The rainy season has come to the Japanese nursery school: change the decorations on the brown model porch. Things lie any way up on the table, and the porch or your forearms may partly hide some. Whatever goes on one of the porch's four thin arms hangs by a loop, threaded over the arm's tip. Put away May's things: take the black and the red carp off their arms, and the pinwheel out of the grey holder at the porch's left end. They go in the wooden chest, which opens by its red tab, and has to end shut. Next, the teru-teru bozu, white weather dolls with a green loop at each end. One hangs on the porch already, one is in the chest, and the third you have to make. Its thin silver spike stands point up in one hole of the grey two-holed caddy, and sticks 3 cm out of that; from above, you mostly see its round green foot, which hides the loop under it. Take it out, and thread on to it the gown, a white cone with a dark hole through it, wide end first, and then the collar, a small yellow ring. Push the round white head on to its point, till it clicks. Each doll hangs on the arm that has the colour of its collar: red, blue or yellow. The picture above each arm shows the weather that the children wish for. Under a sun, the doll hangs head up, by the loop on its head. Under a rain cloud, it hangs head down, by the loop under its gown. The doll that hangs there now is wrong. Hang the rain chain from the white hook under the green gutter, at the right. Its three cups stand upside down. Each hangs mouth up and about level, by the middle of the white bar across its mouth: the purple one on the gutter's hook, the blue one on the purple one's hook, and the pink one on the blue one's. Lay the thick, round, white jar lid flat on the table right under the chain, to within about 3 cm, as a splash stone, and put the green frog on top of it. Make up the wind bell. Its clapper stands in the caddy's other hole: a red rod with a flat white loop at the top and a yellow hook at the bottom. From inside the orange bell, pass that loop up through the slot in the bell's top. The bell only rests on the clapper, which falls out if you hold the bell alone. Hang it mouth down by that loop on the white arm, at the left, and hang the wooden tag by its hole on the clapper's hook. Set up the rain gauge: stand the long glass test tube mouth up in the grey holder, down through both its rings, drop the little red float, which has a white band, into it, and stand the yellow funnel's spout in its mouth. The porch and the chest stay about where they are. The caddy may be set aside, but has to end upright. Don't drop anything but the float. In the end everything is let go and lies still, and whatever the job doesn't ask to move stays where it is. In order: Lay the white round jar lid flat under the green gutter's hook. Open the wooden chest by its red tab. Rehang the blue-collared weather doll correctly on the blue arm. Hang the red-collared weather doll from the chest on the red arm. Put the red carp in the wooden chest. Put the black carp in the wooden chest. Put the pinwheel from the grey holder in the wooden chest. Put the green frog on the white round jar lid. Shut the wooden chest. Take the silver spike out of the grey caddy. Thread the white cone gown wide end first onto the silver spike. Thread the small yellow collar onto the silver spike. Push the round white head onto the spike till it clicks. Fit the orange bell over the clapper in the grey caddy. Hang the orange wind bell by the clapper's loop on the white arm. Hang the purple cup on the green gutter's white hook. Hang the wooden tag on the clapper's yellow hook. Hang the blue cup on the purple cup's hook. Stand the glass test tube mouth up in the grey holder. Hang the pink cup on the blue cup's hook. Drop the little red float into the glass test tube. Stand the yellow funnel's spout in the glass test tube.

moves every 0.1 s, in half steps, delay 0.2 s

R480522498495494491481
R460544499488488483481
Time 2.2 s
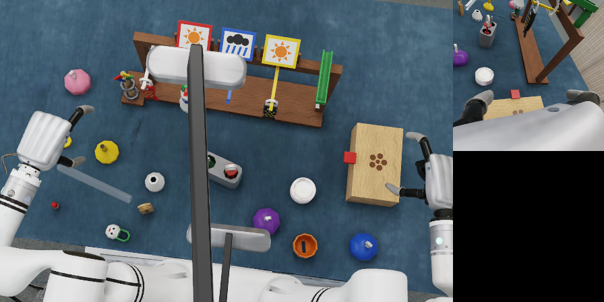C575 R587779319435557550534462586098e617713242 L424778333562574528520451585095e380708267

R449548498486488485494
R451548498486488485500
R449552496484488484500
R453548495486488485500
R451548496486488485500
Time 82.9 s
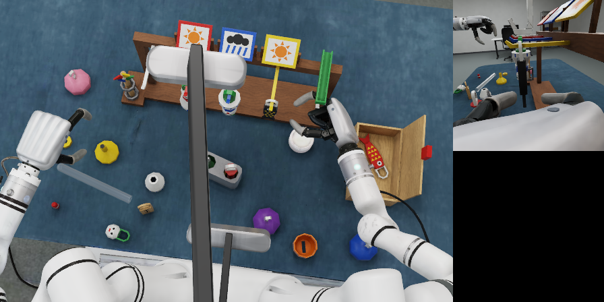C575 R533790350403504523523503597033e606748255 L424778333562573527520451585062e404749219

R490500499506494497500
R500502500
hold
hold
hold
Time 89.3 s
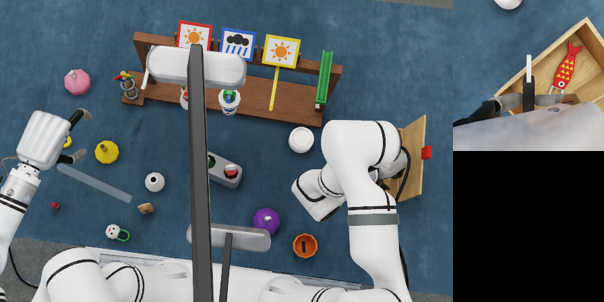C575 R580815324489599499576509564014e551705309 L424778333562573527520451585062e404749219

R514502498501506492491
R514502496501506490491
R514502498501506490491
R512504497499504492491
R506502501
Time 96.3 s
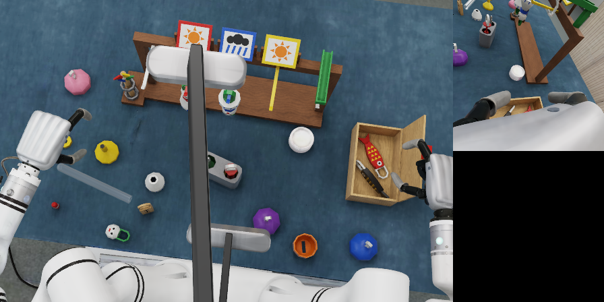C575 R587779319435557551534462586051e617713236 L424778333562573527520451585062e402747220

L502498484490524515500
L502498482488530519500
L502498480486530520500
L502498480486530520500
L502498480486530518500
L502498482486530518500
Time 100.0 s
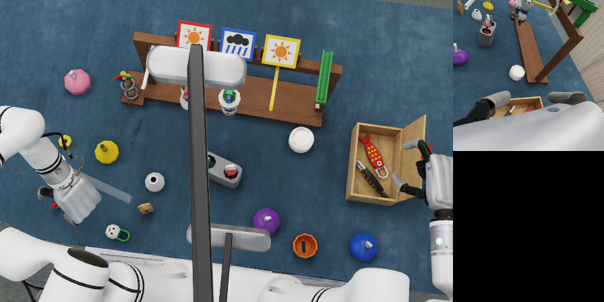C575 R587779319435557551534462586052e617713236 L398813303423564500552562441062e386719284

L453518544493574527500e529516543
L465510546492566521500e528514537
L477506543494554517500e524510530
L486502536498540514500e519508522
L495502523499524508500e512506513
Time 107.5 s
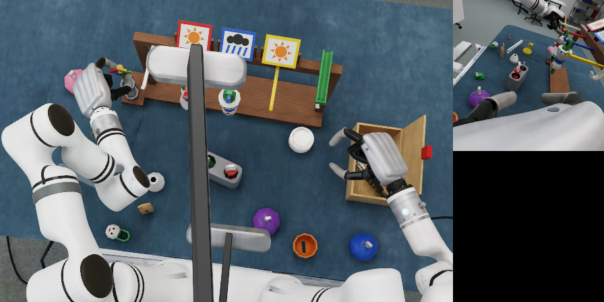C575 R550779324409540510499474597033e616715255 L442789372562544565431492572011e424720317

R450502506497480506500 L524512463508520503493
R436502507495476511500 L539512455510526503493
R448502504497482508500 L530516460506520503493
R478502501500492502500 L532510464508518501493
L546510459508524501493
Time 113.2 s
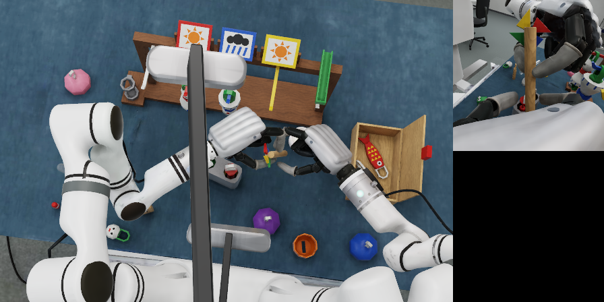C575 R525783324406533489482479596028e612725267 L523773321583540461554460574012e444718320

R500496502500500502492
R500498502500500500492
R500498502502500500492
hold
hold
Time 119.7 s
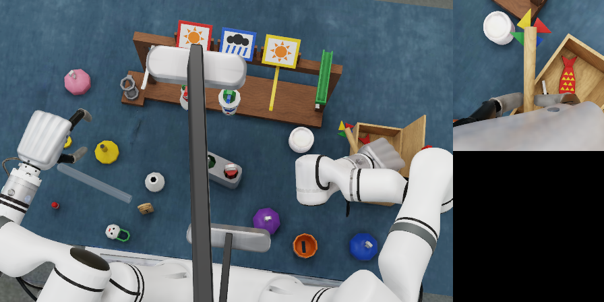C575 R576815327479597515591514540012e583731298 L425778333562573528520451585054e386711285

R511502495493516491492e468486520
R519502492488516487492
R519504492491516489492 Le495496491
R510502497495510493492 Le495496489
R508500497495508494492
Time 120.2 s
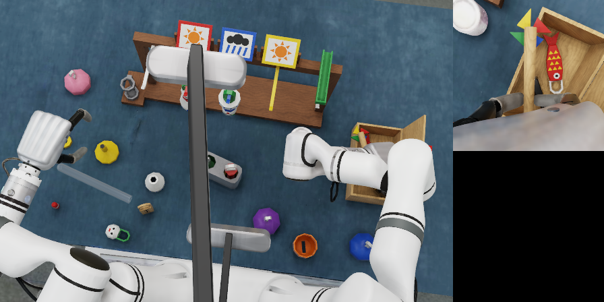C575 R581816325491599507597507523012e576732302 L425778333562573528520451585054e385711285

R509500495495508494492e477490511
R509500495495510493492e475488513
R510500497495510493492
R510502497495510493492
R508502497495508494492
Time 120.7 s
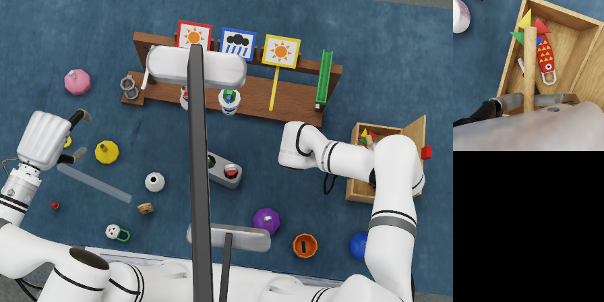C575 R584817323497600503599503515012e571731304 L425778333562573528520451585054e385711284

hold
hold
hold
hold
R500516500500498498492
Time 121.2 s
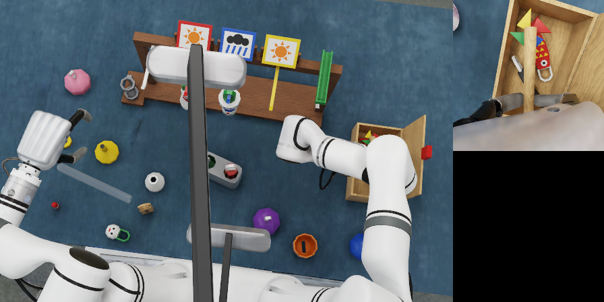C575 R585817323499600501599501511012e568733304 L425778333562573528520451585054e385710284

R500532498
R498528498
R500522498502498500492
R500522500
R500522496
R500518498500498498492
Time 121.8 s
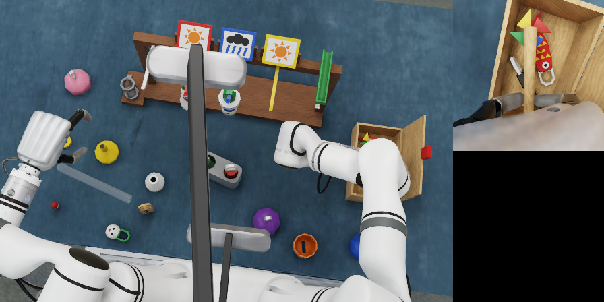C575 R584823322500600502599499513012e566737303 L425778333562573528520451585054e385710284

R500516500e484506500
R498510500
R500508500
R500512500
R500512500
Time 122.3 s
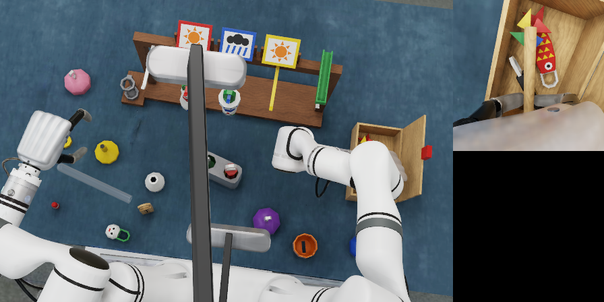C575 R584826322501600501599498514012e564739303 L425778333562573528520451585054e385710284

R500506500
hold
R500502502502500498516
R502502502502500498516
R500500500500500500511
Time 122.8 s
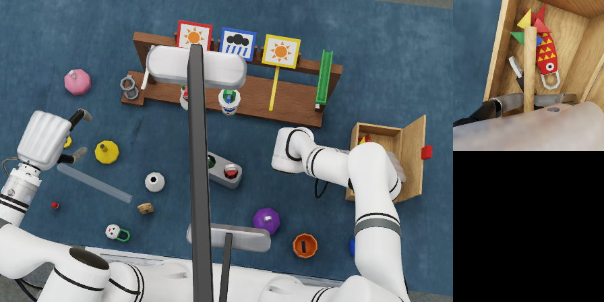C575 R584828322502600502599498514012e563739302 L425778333562573528520451585054e385710284

hold
hold
hold
hold
hold
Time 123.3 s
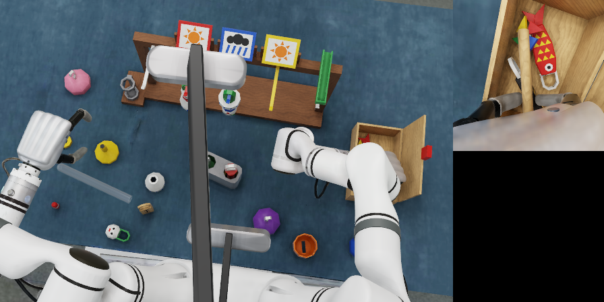C575 R584828322502600502599498514017e563740302 L425778333562573528520451585054e385710284

hold
hold
hold
hold
hold
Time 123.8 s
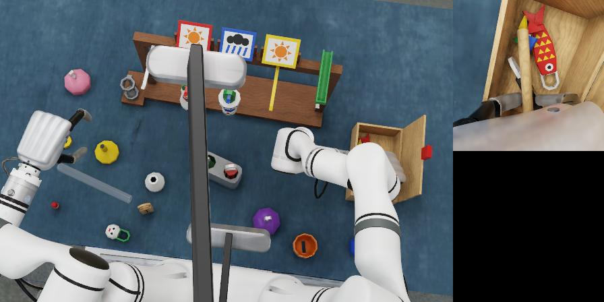C575 R584828322502600502599498514017e563740302 L425778333562573528520451585054e385710284

hold
hold
R500480500 L523516487496508504496
R500458500 L545532475493516507500
R502446504 L559538469491518505500
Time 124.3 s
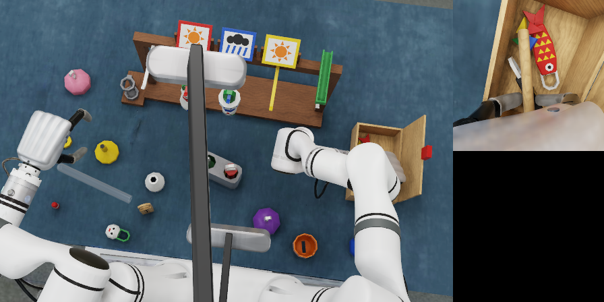C575 R584827322501600502599498514017e564738303 L425779332561575527522452585054e385711284

R500466504 L536524482494512503500
R501466506504496500539 L536524482492512503500
R499454508506492499539 L547532474491516507500
R503444512506490499519 L559538469491520507500
R501464510504494500505e505458509 L538524482494512503500
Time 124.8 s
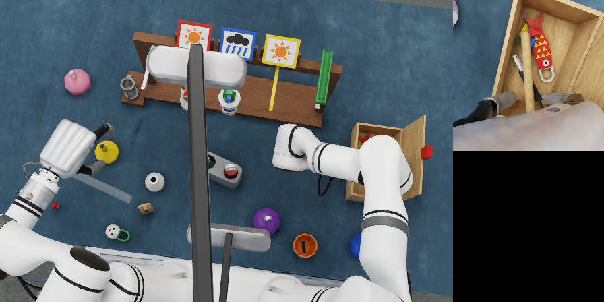C575 R584816322502600504599498516050e568732304 L437787326559580513536459584054e387713287

R502470514508490501500e503456510 L536524480494512503500
R502466518512484501500 L547534472493516507500
R505458522514480498500 L559538467491520507500
R504472516510486499500 L538522480492512503500
R506472513510488499500 L536522480492512503500
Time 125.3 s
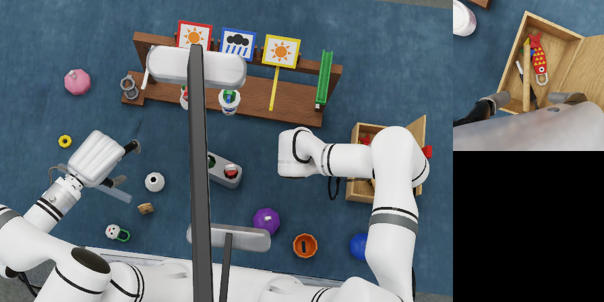C575 R584807326500599513596497526051e571722306 L448795320555584500550467580054e389717292

R508466515514484500500e506456501 L545534475493516507500
R510460517516480500500e506448501 L557540467491518507500
R505474511508488499500 L536524480492512503500
R508476513508488499500 L536522480492512503500
R512472517514484500500 L545532475493516507500
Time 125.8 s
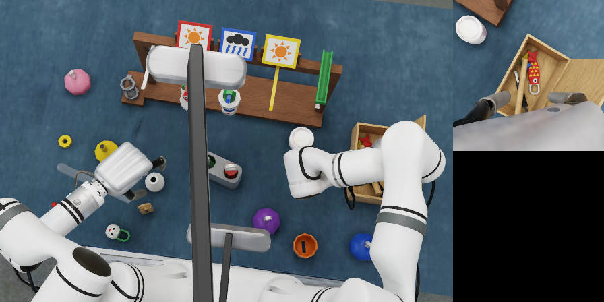C575 R585800329498597523593494537051e574714306 L458802314551585488561474575054e394720297

R518468518516482498500 L559538467491518507500
R513478511508488499500e504472498 L538524480494512503500
R516482512508488499500e504472498 L538522480494512503500
R520480516514484500500 L545532475493516507500
R526478517516480500500 L556536465489520507500
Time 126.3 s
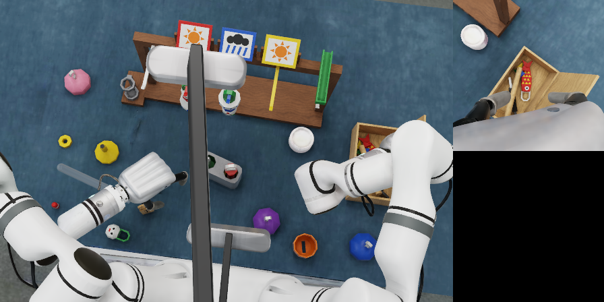C575 R588794333494594533588490547052e577709304 L468810308543588478571482568054e399724302

R517488508508488499500 L536524478492512503500
R519492508508488499500 L536524480494512503500
R523490511514484500500 L545534473493516507500e548520529
R531488508514482500500 L556536465491520507500e560522533
R519492506508488499500 L536522478494512505500
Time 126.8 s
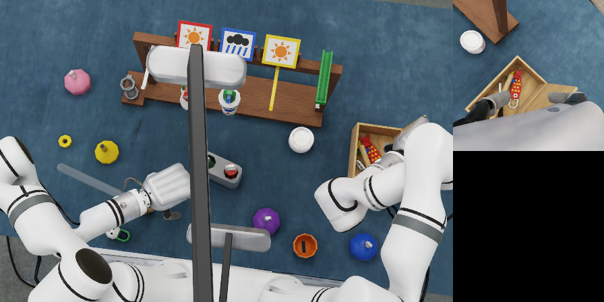C575 R593790336488589544581484556052e583707302 L479818301535588467581490558054e407728307

R516496500508488501500e511500493 L534524480494512505500
R516496500512482503500e519504488 L545534473493516507500
R524498495512480501500 L554538466491520507500
R512496499508488501500 L534524478494514505500
R505494489508484503500 L513508492
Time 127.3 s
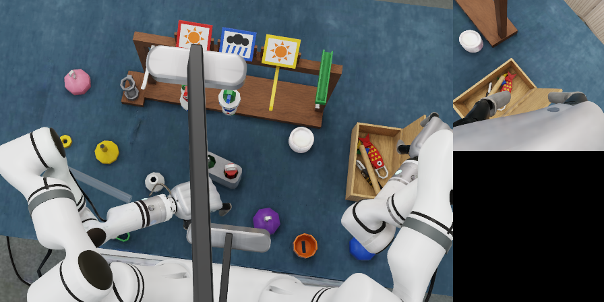C575 R598789337479583551573478565052e589708298 L490826294524587457589499546054e417732312

R500490484517474508500
R494490468517470508500
R480486464515468508500
R469484459515468510500
R467482459517470510500e546530448
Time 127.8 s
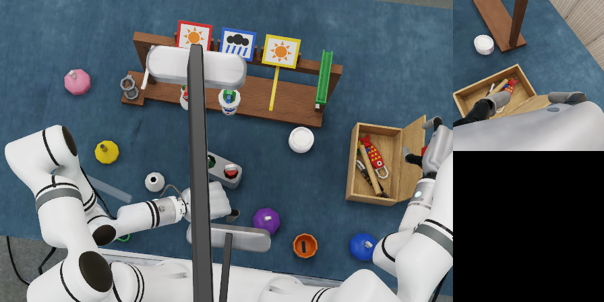C575 R597786332462574555559474576052e598713291 L492827293522587456590500544054e421733313

R479490474511482505500e539512453
R486486480509484505500
R481482478511480507500
R485486476511482505500
R488494485506490503500e525498459
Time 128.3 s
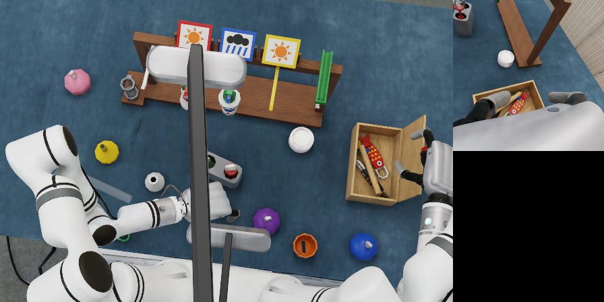C575 R591782325446565554545468583052e605718282 L492827293522587456590500544054e421733313

R490496487504492504500e529490454
R493488489507490505500
R493490489506490503500
R495494489504492502500
R495496489502492502500e520488461
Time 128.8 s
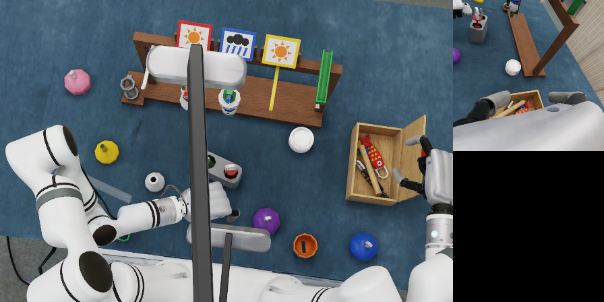C575 R588780321439559553539464585052e610718274 L492827293522587456590500544054e421733313

R493494489504492502500e523484453
R495492491504492502500
R495496494502494502500
hold
Re506494485
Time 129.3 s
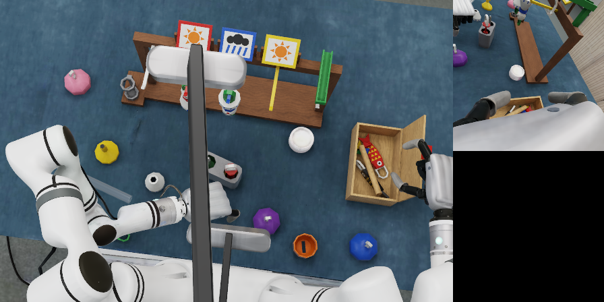C575 R587779319435556551534462586052e613717268 L492827293522587456590500544054e421733313

Re505494487
hold
hold
hold
hold
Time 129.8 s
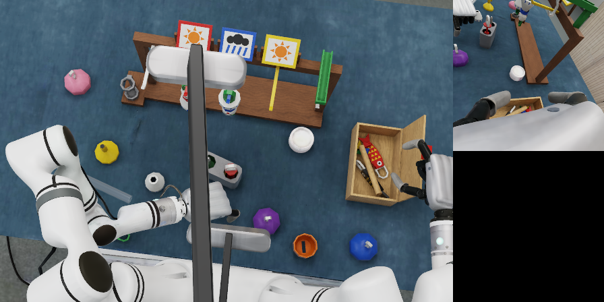C575 R587779319435557550534462586052e613717267 L492827293522587456590500544054e422733313

L503512494
L507522487500502500500
L507524487
L505520489500502500500
L503516492
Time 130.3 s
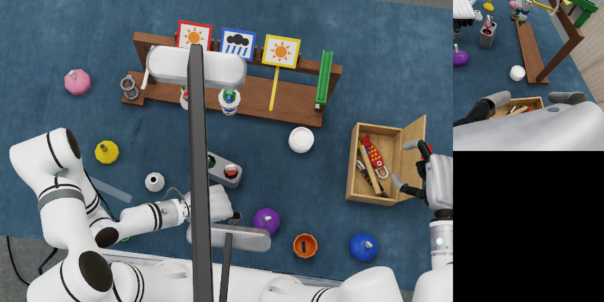C575 R587779319435557550534462586052e614716266 L493830292522587455590500543054e422736312

L499510494
L499508494498502500491
L501510494498502500491
L503512494
L503512492
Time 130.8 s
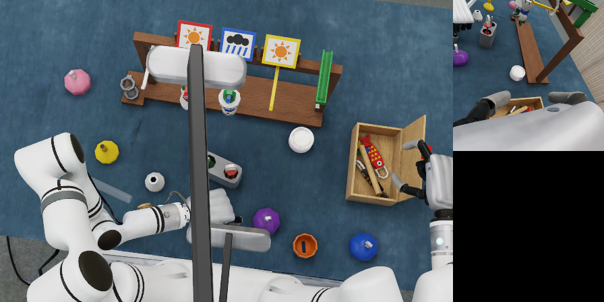C575 R587779319435557550534462586052e614716266 L494834290521586454591500542047e423739311

L499508494
L498504496
hold
L500502498502500500460
L500500498502500500460
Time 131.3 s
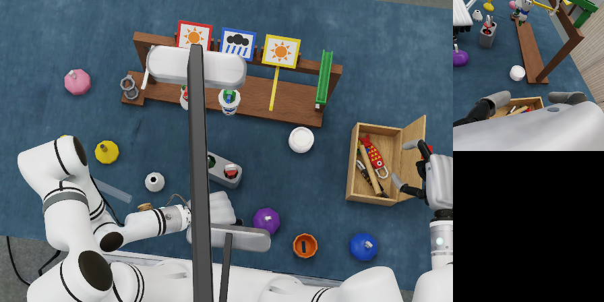C575 R587779319435557550534462586052e614716266 L494835289521586454591500542047e424741311

L498500498500500500473
L498500500500500500473
L498500502500500500473
hold
hold
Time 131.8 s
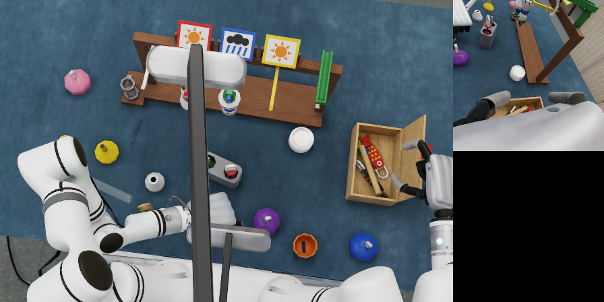C575 R587779319435557550534462586052e614716266 L494835289521586454591500542032e424740311

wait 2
L500470500
L500442500
L528436515506500503490
L550444529513502509490
L562462533511500509490
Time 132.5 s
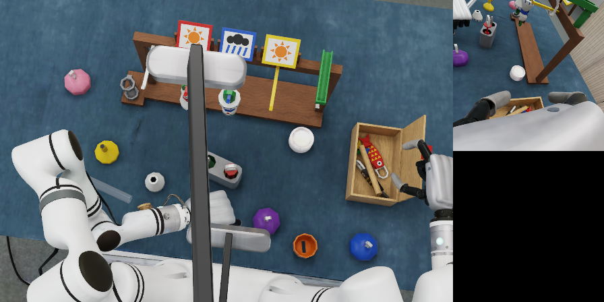C575 R587779319435557550534462586052e614716266 L495827291519588457591501542032e425735313

L561484539509498507490
L563492539509498507490
L541494523507500505490
L539496526504496502490
L545502541504492502490
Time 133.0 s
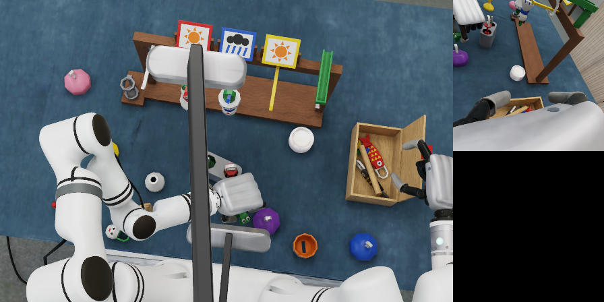C575 R587779319435557550534462586052e614716266 L509822300513593466590503542032e438728318

L554498550504492500490
L536500530
L534498532500490498490e528494501
L539500544496484496490e530496499
L547496557497482494490
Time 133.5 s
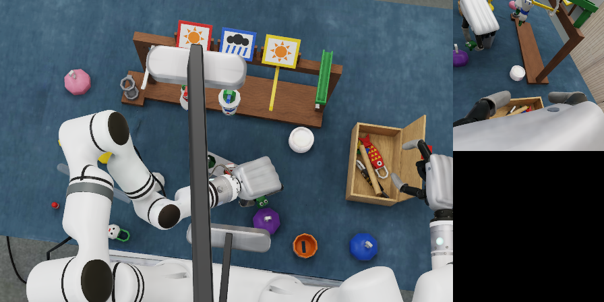C575 R587779319435557550534462586052e614716266 L518822310515594468587503549032e445727319

L530500535498488498490
L528498533496488496490
L536496546493482493490
L539494562495478491490
L526498533495486494490
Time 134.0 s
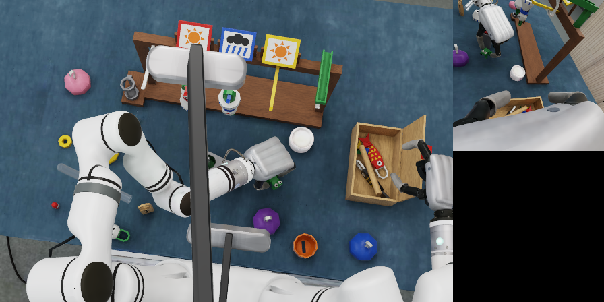C575 R587779319435557550534462586052e614716266 L527821323524592468579501562032e451726318

L526498533496488496490
L538498546496484496490
L541494556497482494490
L528496533495488494490
L521500528496490496490
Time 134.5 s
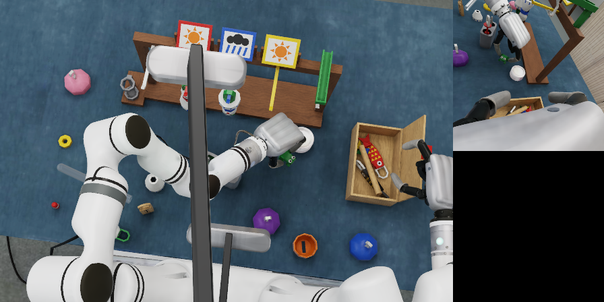C575 R587779319435557550534462586052e614716266 L535820336533590470568500573032e455727317

L523500528496488496490
L523498524498490496490
L518498518498492496490
L516500514498494496490
L513500511498496498490
